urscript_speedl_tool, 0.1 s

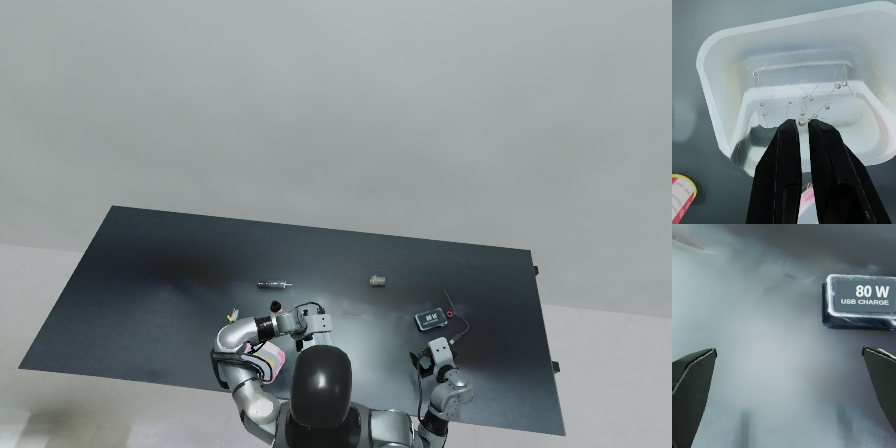R 288 1109 318, -28 62 74, 94 2 34, 82. L -56 1143 364, 24 97 3, 15 0 -99, 7. Camera 1217, 2 82 57, 100 -2 0

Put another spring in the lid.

speedl(in_tool([0.000, 0.000, 0.000, 0.00, 0.00, 0.00]), a=5) # right
rq_move(0) # right
speedl(in_tool([-0.136, 0.048, -0.031, 0.04, 0.07, -0.20]), a=5) # left
rq_move(251) # left
